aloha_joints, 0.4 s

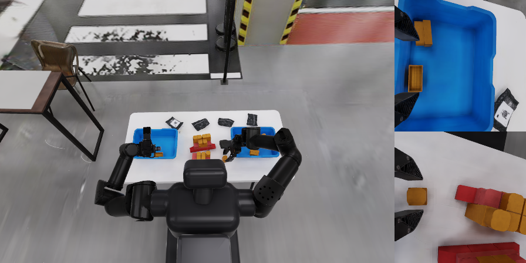R joints -85 -41 125 -85 -34 10 38, 425 -170 62, -7 34 -94, 98 22 0, 46. L joints -11 45 -8 -107 96 66 60, 453 327 145, 45 8 -89, 6 -100 -6, 76. Camera -197 2 1437, 52 2 -86, 0 -100 -2
[-0.199, 0.783, -0.148, -1.867, 1.669, 1.158, 1.038, 0.73, -1.482, -0.718, 2.186, -1.482, -0.592, 0.167, 0.668, 0.44]

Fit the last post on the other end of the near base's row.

[-0.276, 0.784, -0.206, -1.713, 1.592, 1.186, 0.996, 0.73, -1.463, -0.698, 2.183, -1.461, -0.594, 0.163, 0.658, 0.03]
